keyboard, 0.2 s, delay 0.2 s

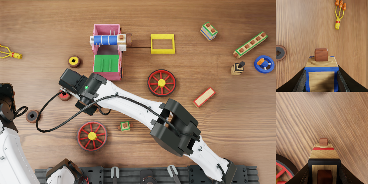R -180 829 240, -23 96 13, 50 0 87, 31. L -411 669 217, -40 75 52, 0 -57 82, 31. Camera 905, -1 95 32, 100 1 0

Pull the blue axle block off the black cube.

R> x31 L> x31
